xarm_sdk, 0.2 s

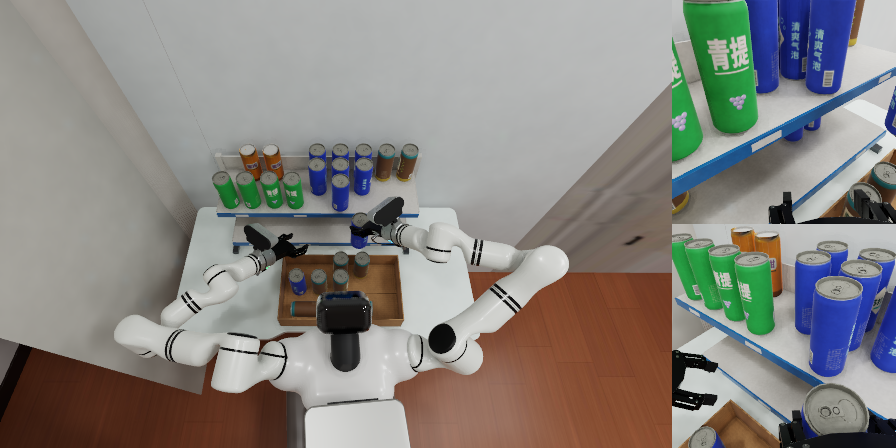R 403 -76 387, 59 46 -67, 61 -80 -1, 56. L 397 132 295, 61 -55 -57, -65 -76 2, 61. Camera -150 29 1319, 51 -2 -86, -5 -100 0
right.set_servo_cartesian([402.9, -76.2, 387.5, -179.2, -48.1, 36.6])
right.set_gripper_position(772)
left.set_servo_cartesian([396.9, 131.8, 295.5, 177.8, -55.4, -39.1])
left.set_gripper_position(839)

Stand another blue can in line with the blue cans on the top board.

right.set_servo_cartesian([416.8, -76.6, 416.3, -180.1, -49.4, 33.8])
right.set_gripper_position(202)
left.set_servo_cartesian([376.2, 144.6, 268.3, 176.1, -56.8, -36.8])
left.set_gripper_position(850)
